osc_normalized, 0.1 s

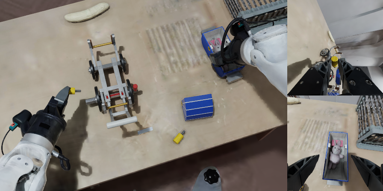R 590 -340 70, 49 10 -86, 20 -98 1, 88. L 553 128 141, 81 -50 -30, 17 -30 94, 17. Camera 175 26 1003, 35 -9 -93, -26 -97 0

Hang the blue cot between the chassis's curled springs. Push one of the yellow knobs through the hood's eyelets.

[-0.003, 0.001, -0.004, 0.000, 0.000, 0.000, -0.99, 0.032, 0.012, -0.006, -0.055, 0.012, 0.038, 0.95]
